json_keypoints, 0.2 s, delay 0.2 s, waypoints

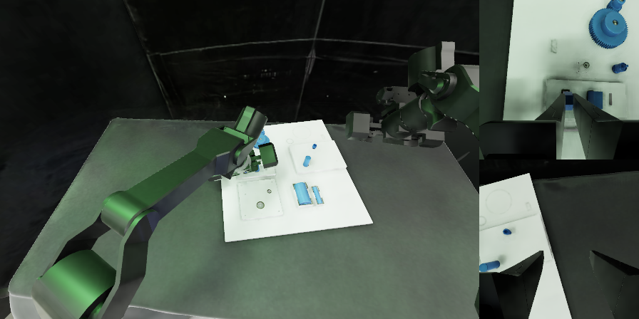R 529 -315 138, 42 -5 -91, -13 -99 0, 51. L 499 20 46, 46 -6 -89, 19 -97 17, 7. Camera 175 -7 540, 57 6 -82, 5 -100 -4
{"right": {"points": [478.7, -309.0, 247.3, 533.1, -280.2, 138.4, 524.2, -350.2, 138.3]}, "left": {"points": [443.6, 27.3, 152.8, 501.2, 6.6, 48.7, 496.0, 32.4, 44.2]}}

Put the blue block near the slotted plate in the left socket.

{"right": {"points": [479.0, -308.7, 247.8, 533.4, -280.1, 139.0, 524.4, -349.5, 138.7]}, "left": {"points": [443.2, 27.6, 148.8, 500.2, 10.8, 44.1, 496.6, 30.2, 40.9]}}
